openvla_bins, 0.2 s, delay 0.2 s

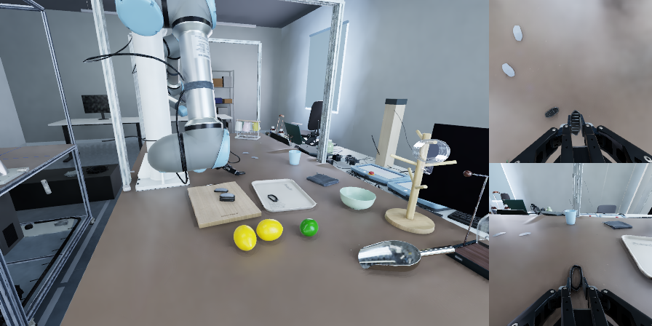R -46 53 1306, 73 43 52, 44 28 -85, 29. L -248 -161 1661, 0 95 31, -74 21 -64, 21. Camera 464, 0 -95 -31

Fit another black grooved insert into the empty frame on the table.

128 128 128 128 128 128 1 128 128 128 128 128 128 0
